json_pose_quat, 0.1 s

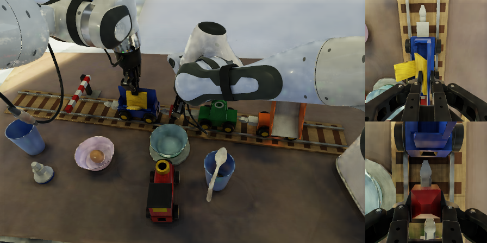R 579 98 51, 2 30 -95, 100 -8 -1, 33. L 602 229 124, -3 0 -100, 100 -9 -3, 16. Camera 9 2 705, 63 8 -77, 9 -100 -3
{"right": {"position": [0.579, 0.098, 0.051], "rotation": [0.106, -0.725, -0.671, -0.111], "gripper": 0.033}, "left": {"position": [0.602, 0.229, 0.124], "rotation": [0.011, -0.739, -0.673, 0.010], "gripper": 0.016}}

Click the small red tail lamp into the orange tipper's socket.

{"right": {"position": [0.581, 0.097, 0.052], "rotation": [0.105, -0.729, -0.667, -0.112], "gripper": 0.000}, "left": {"position": [0.601, 0.234, 0.122], "rotation": [0.012, -0.736, -0.677, 0.011], "gripper": 0.000}}
